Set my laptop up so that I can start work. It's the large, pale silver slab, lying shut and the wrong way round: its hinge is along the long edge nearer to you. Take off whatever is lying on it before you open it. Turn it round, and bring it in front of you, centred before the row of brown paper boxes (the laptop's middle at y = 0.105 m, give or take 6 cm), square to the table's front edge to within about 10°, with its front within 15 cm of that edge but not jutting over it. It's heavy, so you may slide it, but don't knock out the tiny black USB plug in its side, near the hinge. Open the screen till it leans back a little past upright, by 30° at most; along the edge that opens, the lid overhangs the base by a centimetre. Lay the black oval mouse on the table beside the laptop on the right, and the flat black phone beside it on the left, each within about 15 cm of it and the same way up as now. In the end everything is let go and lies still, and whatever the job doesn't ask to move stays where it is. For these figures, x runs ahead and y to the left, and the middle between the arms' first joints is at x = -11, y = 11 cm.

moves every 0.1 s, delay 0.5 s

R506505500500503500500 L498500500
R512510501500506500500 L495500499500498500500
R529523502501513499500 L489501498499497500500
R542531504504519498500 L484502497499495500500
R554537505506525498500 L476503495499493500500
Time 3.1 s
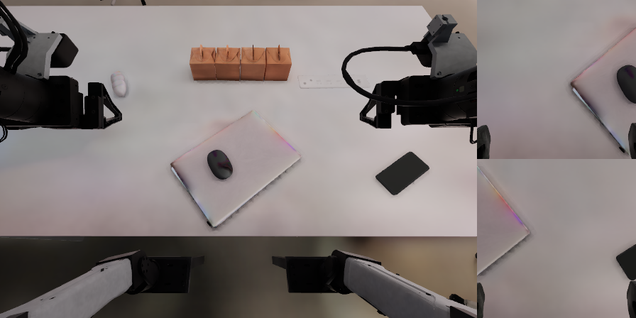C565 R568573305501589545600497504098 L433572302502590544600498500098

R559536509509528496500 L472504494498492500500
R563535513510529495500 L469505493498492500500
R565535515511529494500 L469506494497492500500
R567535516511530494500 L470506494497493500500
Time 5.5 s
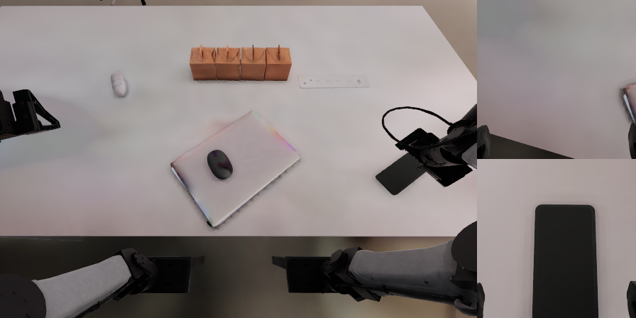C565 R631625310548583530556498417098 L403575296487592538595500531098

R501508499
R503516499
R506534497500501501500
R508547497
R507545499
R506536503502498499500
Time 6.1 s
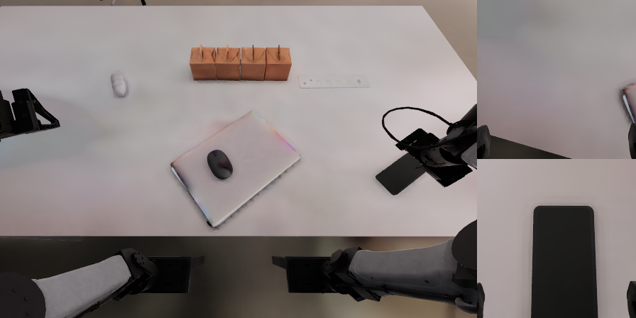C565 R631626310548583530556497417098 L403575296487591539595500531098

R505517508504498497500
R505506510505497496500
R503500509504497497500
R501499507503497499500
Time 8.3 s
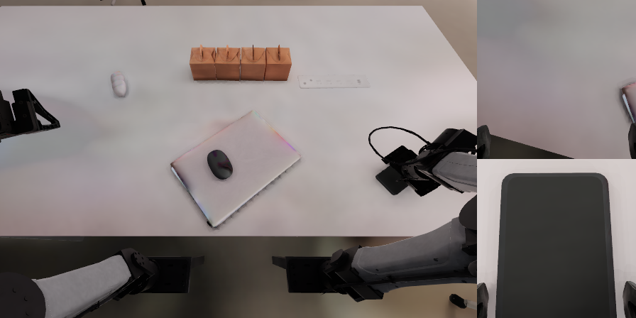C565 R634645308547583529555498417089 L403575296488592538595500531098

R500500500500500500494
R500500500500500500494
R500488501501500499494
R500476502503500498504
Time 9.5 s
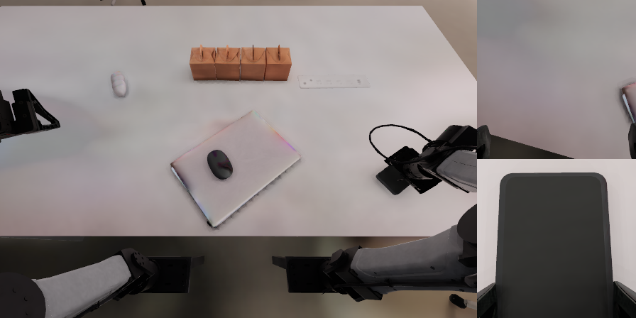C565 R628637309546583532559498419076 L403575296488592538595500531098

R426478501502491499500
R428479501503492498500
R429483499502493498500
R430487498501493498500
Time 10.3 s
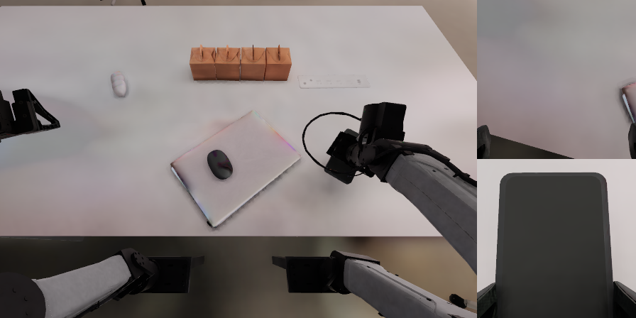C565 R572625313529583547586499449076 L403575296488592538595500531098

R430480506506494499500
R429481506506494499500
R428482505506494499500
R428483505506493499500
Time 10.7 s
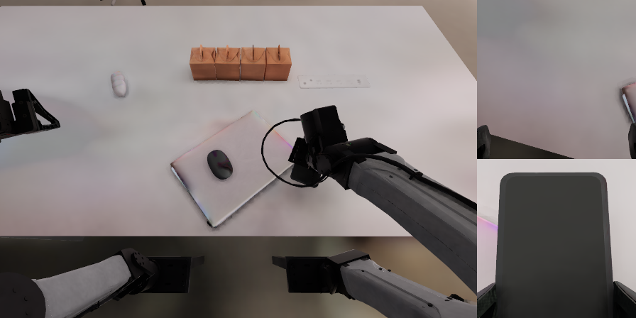C565 R546627311521586547594496466076 L403575296488592538595500531098

R428483503506493500500
R428483502506492500500
R429484502506491500500
R428485501506491500500
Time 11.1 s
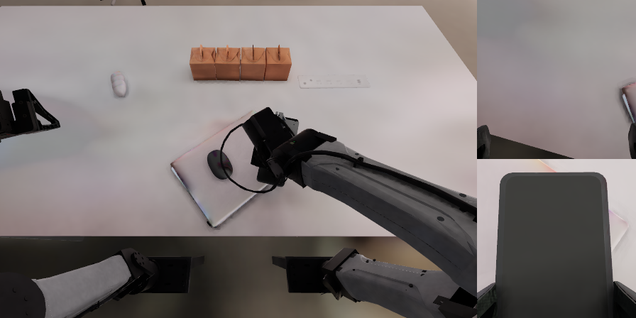C565 R519625310513586550598496482076 L403575296488592538595500531098

R428487501506490499500
R428489500506490499500
R429493499505490499500
R430495498505489499500
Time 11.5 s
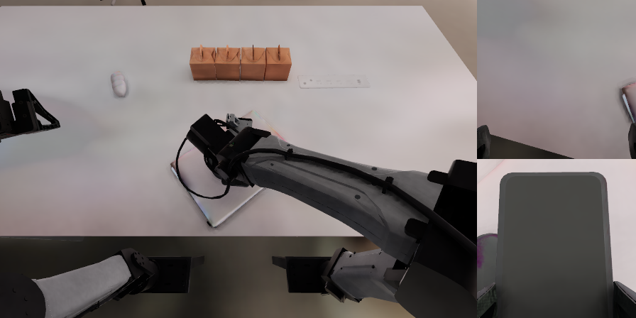C565 R492625308504585552600497497076 L403575296488592538595500531098

R429500497505488499500
R429504496505487499500
R431510495504487499500
R435514494503488499500
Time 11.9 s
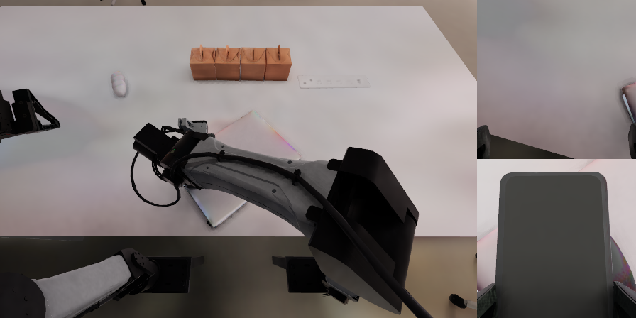C565 R466626306495585553599498511076 L403575296488592538595500531098

R449517495503490499500
R461518496503492499500
R479515497502495498500
R487510500503497500500
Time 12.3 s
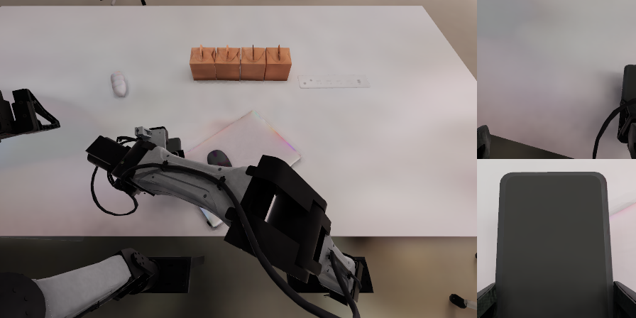C565 R441632304487584553597499525076 L403575296488592538595500531098

R493501502503499501500
R493494503503499502500
R495494502503500502500
R496494502503500501500
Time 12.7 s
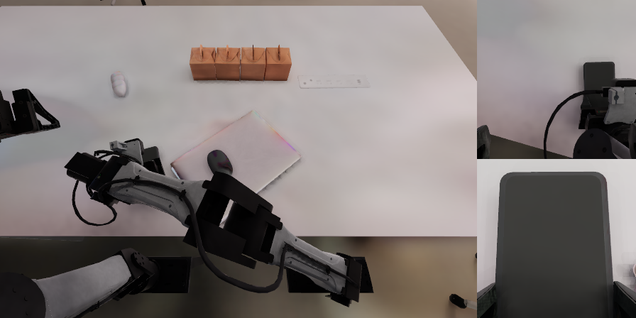C565 R427643302484584551594497535076 L403575296488592538595500531098

R496494502503500502500
R496494502503500501500
R496494502503500501500
R497493502503501501500
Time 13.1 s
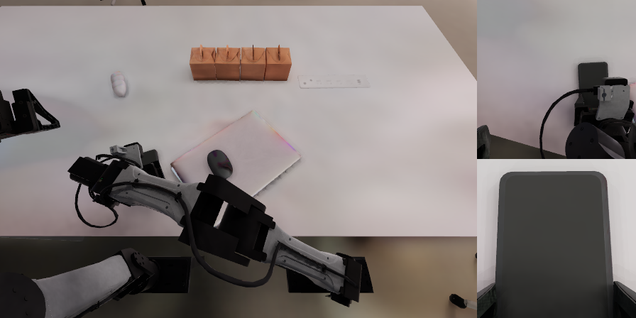C565 R427646301484584551593496536076 L403575296488592538595500531098

R497493502503501501500
R497493502503501501500
R497494503
R498495503
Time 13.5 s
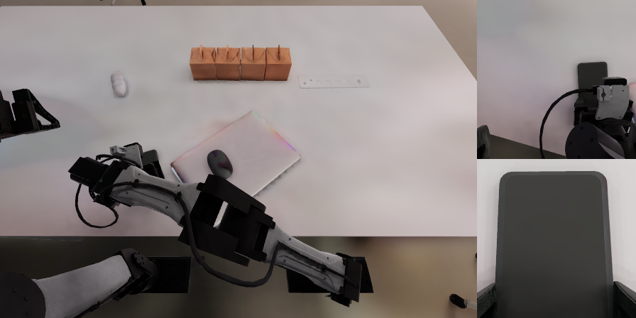C565 R426646301483584551593496536076 L403575296488592538595500531098

R499497503
R501499502
hold
hold
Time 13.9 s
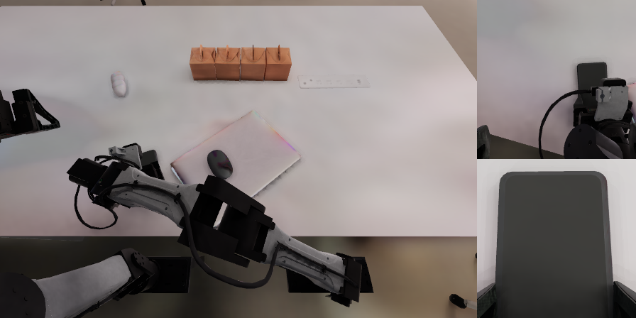C565 R426645301483583552593496537076 L403575296488592538595500531098

hold
R500499500499500500522
R500497500499500500522
R499479500500500503514
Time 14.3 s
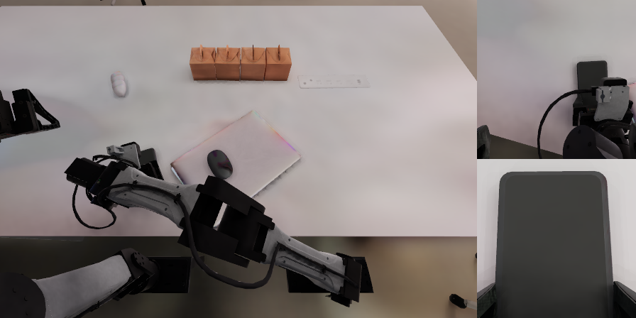C565 R426644302483583554593496536076 L403575296488592538595500531098

R501464499500500504500
R505451494
R508436490
R521429486496499501500
R534433483493498498500
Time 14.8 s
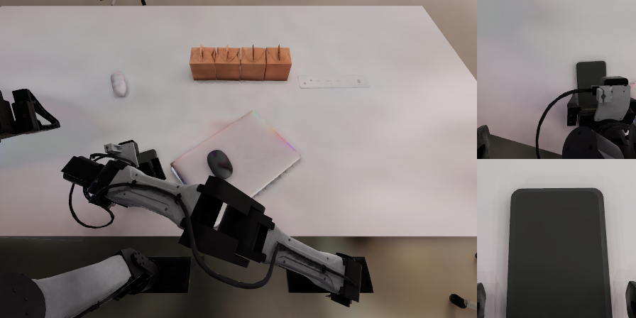C565 R424642303481581555593498536097 L403575296488592538595500531098

R555450489486496494500
R571469495480495490500
R584488503475493486500
R588496508473492486500
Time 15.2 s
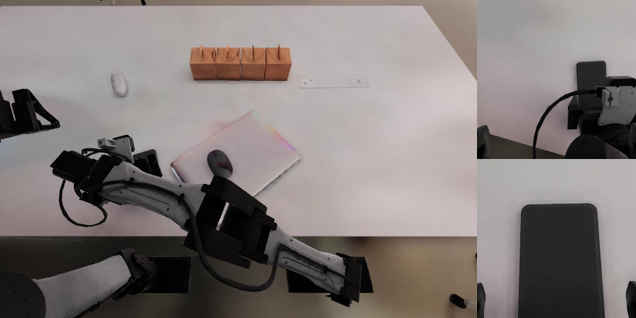C565 R424630303479580556593500536097 L403575296488592538595500531098

R587510503470490485500
R584520495468488484500
R579528490467488485500
R577531487467487486500
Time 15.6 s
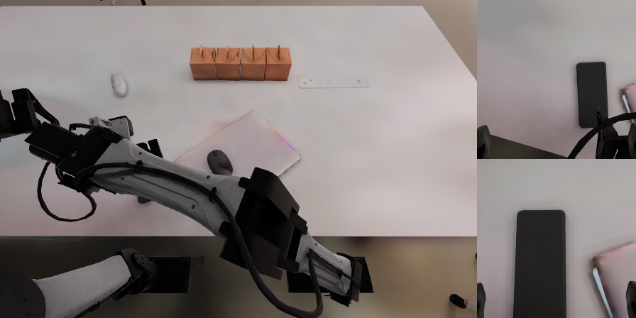C565 R439614304481586547593501537097 L403575296487591538595500531098

R561522483471489489500
R546513480476490493500
R527508478482492496500
R513507475486493497500
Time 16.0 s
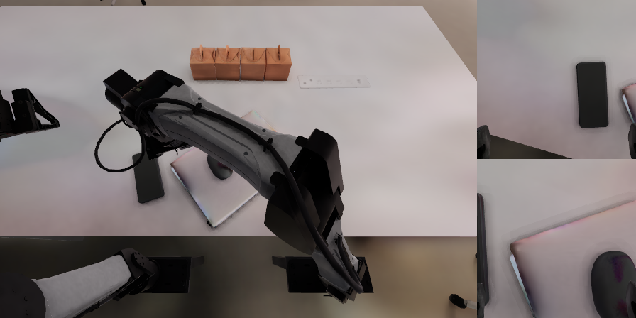C565 R465618314493596526592496538097 L403575296487591538595500531098

R507506475488495498500
R506506477489496498500
R506506478489497498500
R506506479490497498500
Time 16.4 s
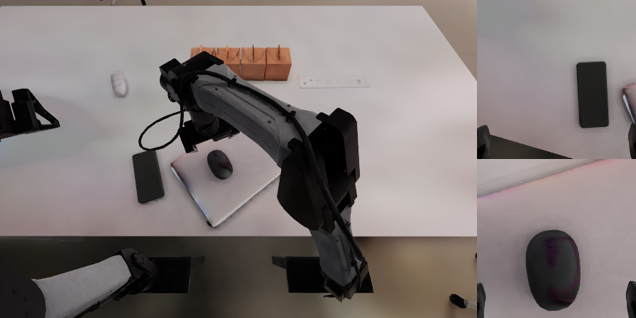C565 R481622317501599511590495543097 L403575296487592538595500531098

R505505481491498498500
R504504486493499499500
R502501492496500500500
R501501497
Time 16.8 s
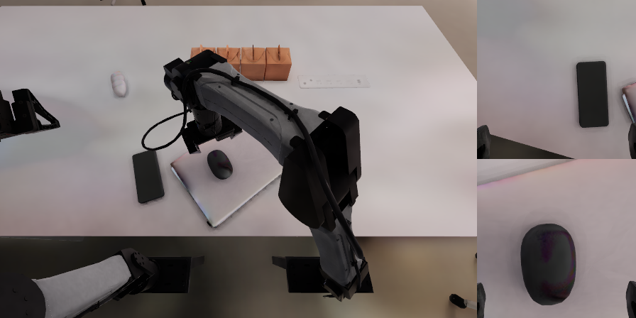C565 R482622316501600508588496546097 L403575296488592538595500531098

hold
R500499502
R500499502
R500499502
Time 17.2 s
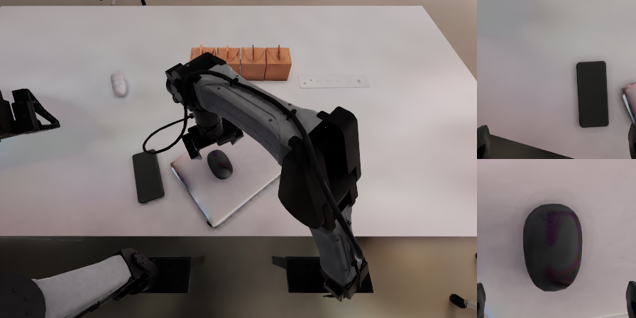C565 R483623311502600500588498548097 L403575296488592538595500531098

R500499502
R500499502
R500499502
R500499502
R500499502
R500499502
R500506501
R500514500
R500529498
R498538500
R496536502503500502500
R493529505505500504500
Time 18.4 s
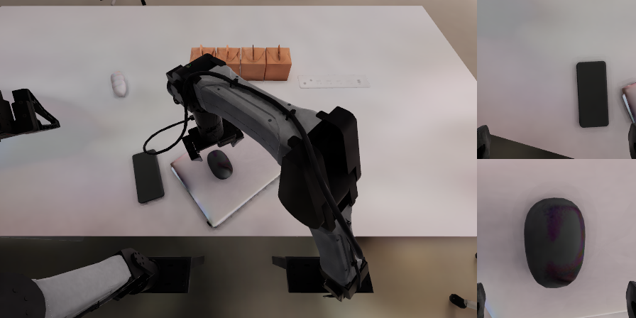C565 R483624311502600499588499548097 L403575296488592538595500531098

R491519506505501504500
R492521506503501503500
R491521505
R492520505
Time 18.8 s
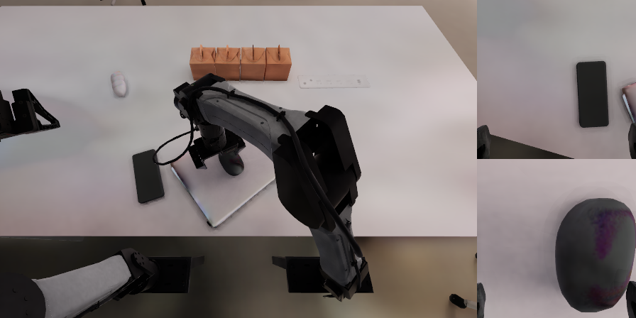C565 R486636308506600496587497548097 L403575296488592538595500531098

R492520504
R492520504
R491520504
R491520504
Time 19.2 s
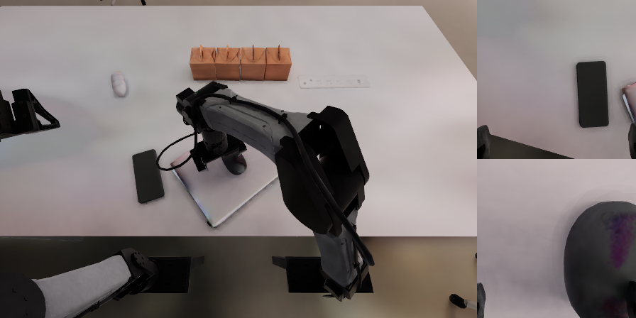C565 R486636309504600500588496548097 L403575296488592538595500531098

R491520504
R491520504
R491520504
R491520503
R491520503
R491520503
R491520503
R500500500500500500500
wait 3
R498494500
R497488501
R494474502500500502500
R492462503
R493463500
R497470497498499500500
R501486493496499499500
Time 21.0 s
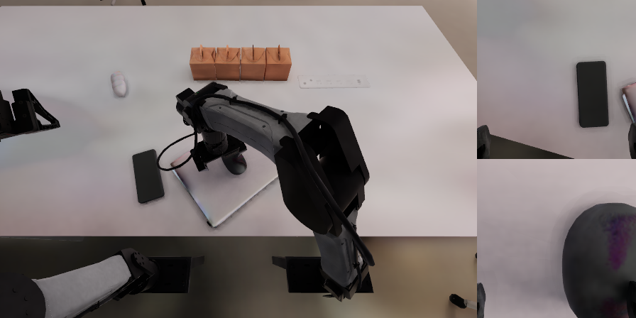C565 R486635309505600500588496547097 L403575296488592538595500531098

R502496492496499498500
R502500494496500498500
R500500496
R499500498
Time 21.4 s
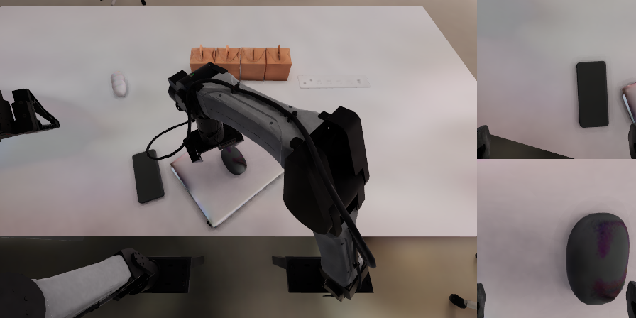C565 R483625312500600504588498547097 L403575296488592538595500531098

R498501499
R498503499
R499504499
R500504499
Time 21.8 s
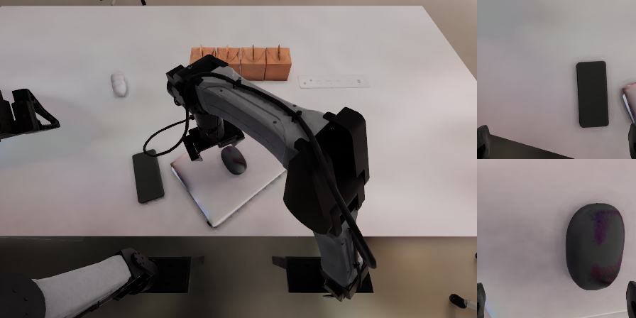C565 R484622310501600501588498547097 L403575296488592538595500531098

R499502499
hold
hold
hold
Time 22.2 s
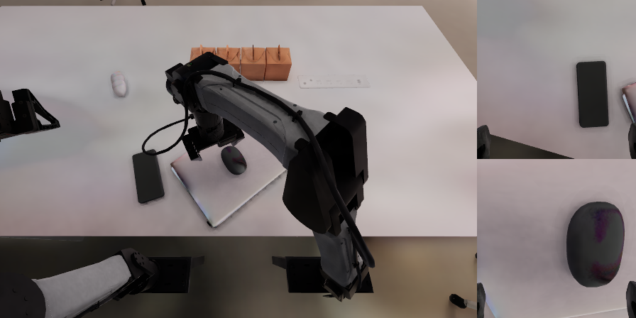C565 R483622310502600500588499547097 L403575296488592538595500531098

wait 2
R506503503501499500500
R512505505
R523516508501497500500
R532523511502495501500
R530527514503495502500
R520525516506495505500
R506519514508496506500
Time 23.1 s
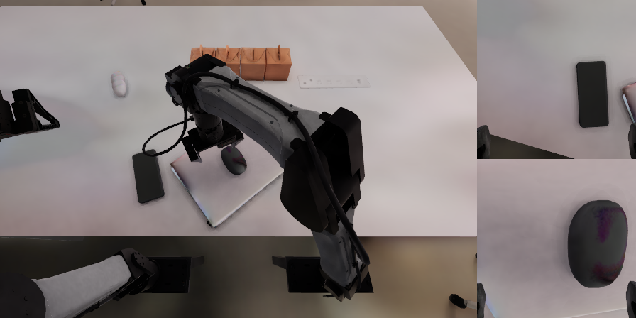C565 R484624309503600499588498548097 L403575296488592538595500531098

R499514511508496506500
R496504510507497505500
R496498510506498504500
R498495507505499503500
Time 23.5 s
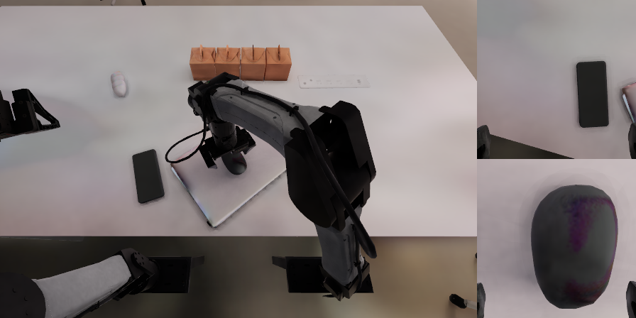C565 R494637311507600494587497549097 L403575296488592538595500531098

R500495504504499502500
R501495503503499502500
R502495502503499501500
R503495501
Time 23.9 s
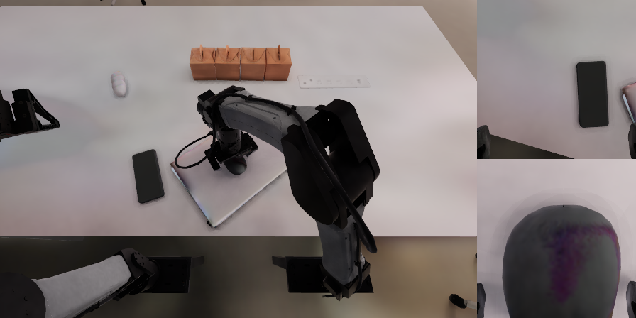C565 R494642312504600497586498551097 L403575296488592538595500531098

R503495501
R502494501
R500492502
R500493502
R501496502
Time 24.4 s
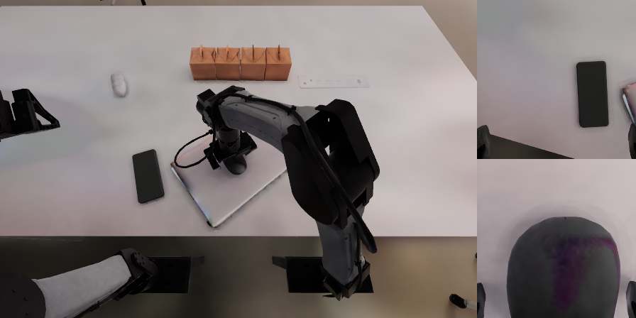C565 R494643313503600498586498551097 L403575296488592538595500531098

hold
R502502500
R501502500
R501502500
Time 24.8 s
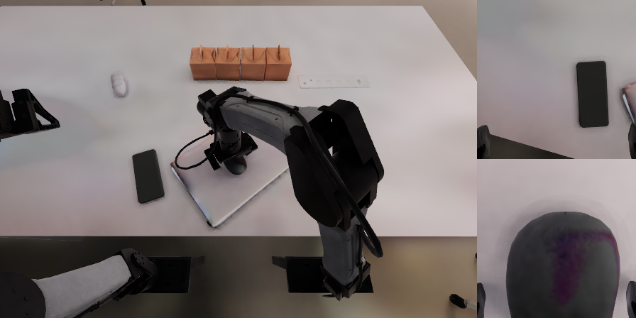C565 R494641313502600500585499552097 L403575296488592538595500531098

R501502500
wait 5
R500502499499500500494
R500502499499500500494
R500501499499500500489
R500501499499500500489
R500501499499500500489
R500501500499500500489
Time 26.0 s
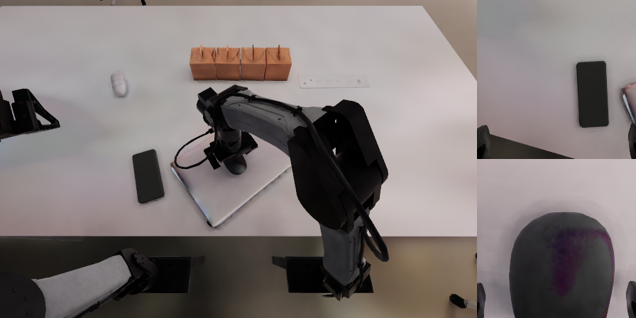C565 R494641313502600500585498552095 L403575296488592538595500531098

R499501500500500500489
R499501500500500501489
R499501500500500501489
R500501500500500500489
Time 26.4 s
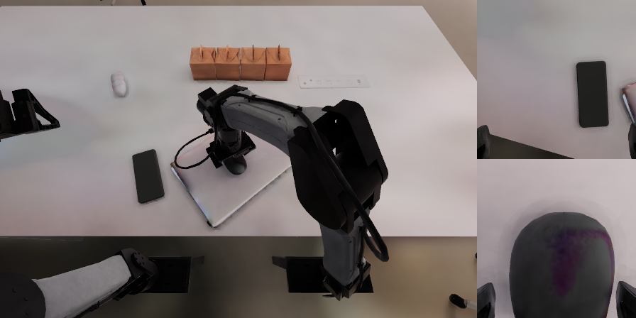C565 R494641313502600500585498552080 L403575296488592538595500531098

R500501499500500500489
R500501499500500500494
R500501500500500500494
R502496499499500500494
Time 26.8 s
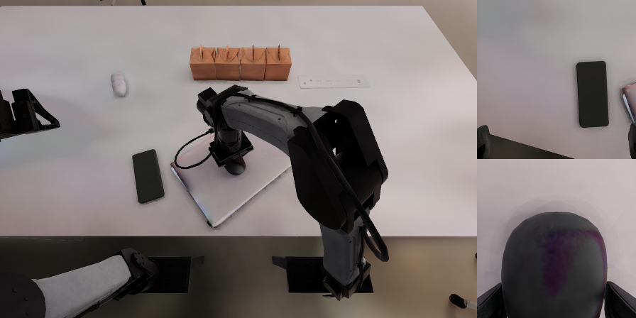C565 R494641313502600500585498552066 L403575296488592538595500531098

R503490499499500500504
R515481499499503500500
R527472499499505500500
R549471498499509500500
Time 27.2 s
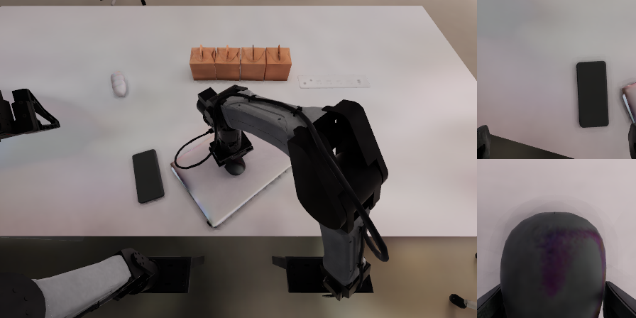C565 R494641313502600500585498552065 L403575296488592538595500531098

R564472497501512501500
R571478496502513501500
R571484498502513501500
R568488502503512501500
R568490503504511501500
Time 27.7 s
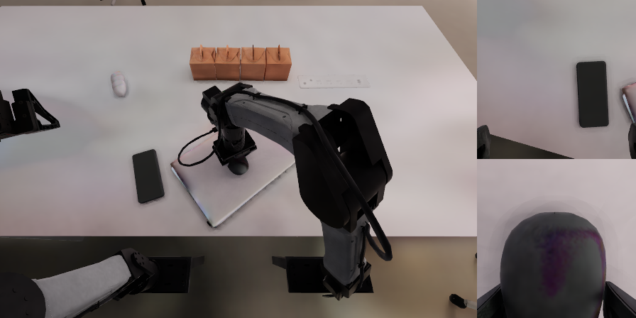C565 R501639314503600498588498548065 L403575296488592538595500531098

R568490504505511502500
R569490503505511501500
R570491504505511501500
R570493503504510500500
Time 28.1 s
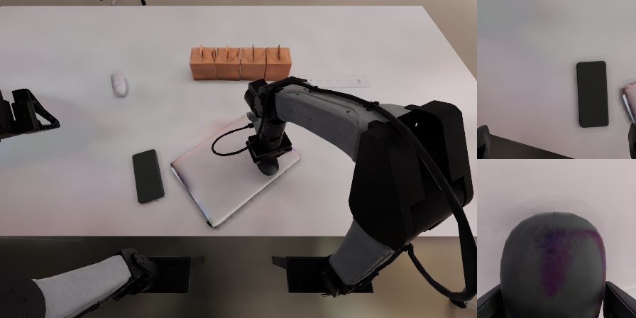C565 R526635312503600495595498532065 L403575296488592538595500531098

R563504503504508500500
R555514502504507500500
R535522502503503500500
R520526505
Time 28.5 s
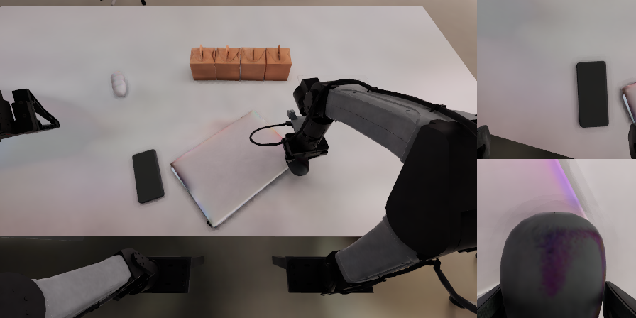C565 R550635312502600495599499514065 L403575296488592538595500531098

R507522506502498500500
R503514506502498499500
R501505507503499499500
R501501505
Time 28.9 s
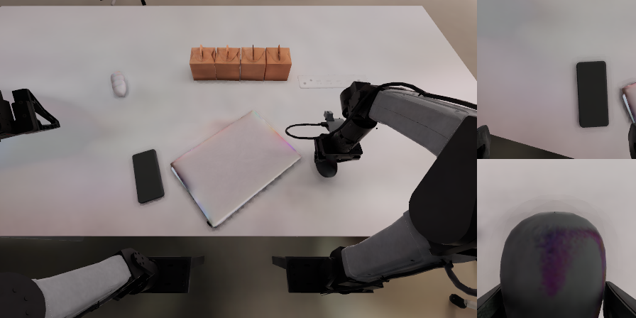C565 R571639312501600497600499501065 L403575296488592538595500531098

R501501503
hold
hold
hold
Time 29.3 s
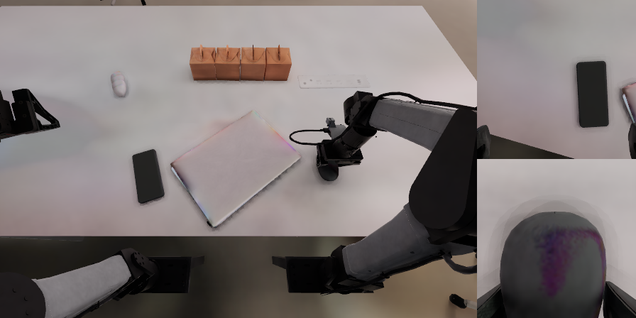C565 R572644312501600497600499503065 L403575296488592538595500531098

hold
hold
hold
R500499499499500500533 L504505502500502499500
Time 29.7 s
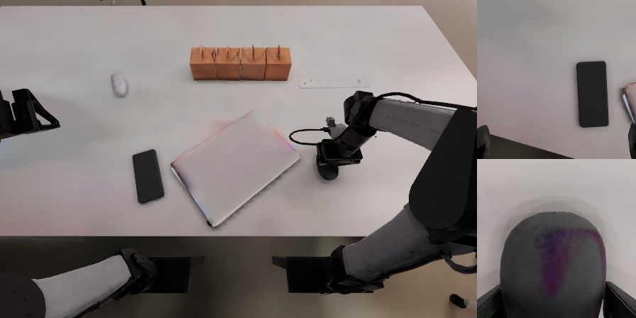C565 R572644313501600499600499503065 L403575296488592538595500531098

R500498499499500500533 L509510503499504498500
R500490500500500500520 L523522509499511496500
R500482501 L536529515500517495500
R493465500500502502500 L548536520501524493500
R487449501501504504500 L552536523503526492500
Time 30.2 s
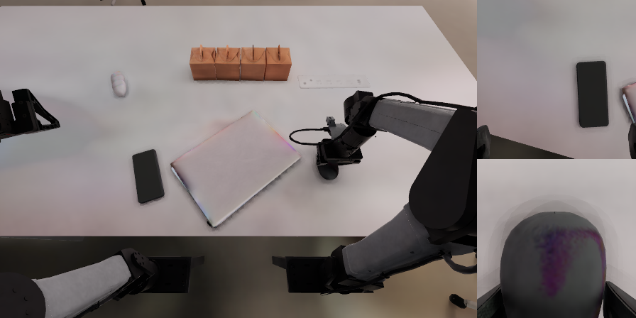C565 R572644313501600499600499503078 L403576295488592538595500531098

R468447496501511509500 L553537525504527492500
R449453490500518514500 L554538527504527491500
R432468482496523519500 L555538528504527490500
R425478480493528521500 L554541529503526489500
